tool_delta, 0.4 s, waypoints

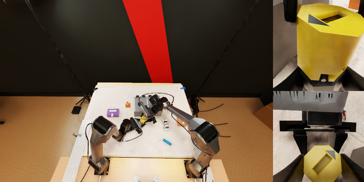R 36 782 361, -61 77 -17, -48 -19 86, 46. L 26 856 364, 79 38 48, 52 0 -86, 46. Camera 876, -2 77 63, 100 3 0

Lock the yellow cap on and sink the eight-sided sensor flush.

R493502507516499513454 L501502500499500500456
